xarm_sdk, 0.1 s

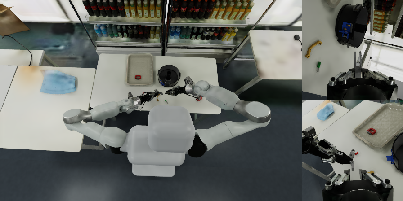R 407 -78 197, 13 74 -66, 78 -48 -39, 24. L 413 -16 165, 49 -81 -33, 40 -13 91, 17. Camera -42 17 1303, 32 2 -95, 3 -100 -1
right.set_servo_cartesian([407.5, -77.8, 196.6, -149.2, -40.0, 37.6])
right.set_gripper_position(231)
left.set_servo_cartesian([413.0, -15.8, 164.8, 109.9, 15.1, 36.9])
left.set_gripper_position(163)

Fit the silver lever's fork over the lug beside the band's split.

right.set_servo_cartesian([407.4, -77.9, 196.4, -149.1, -40.0, 37.4])
right.set_gripper_position(221)
left.set_servo_cartesian([414.9, -15.3, 164.8, 109.8, 15.2, 37.1])
left.set_gripper_position(0)
